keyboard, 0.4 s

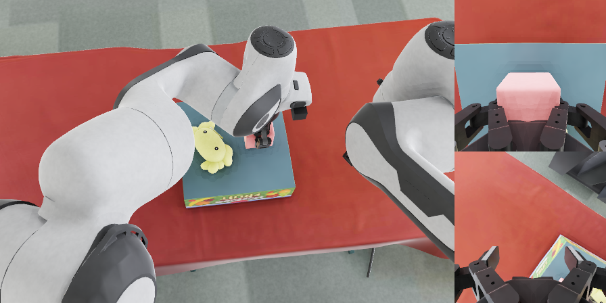R 267 744 314, 0 100 0, -79 0 -61, 85. L 69 878 410, 0 100 0, 11 0 -99, 48. Camera 1001, 0 93 38, 100 0 0

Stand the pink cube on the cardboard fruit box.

L> d2 f18 w2 x40
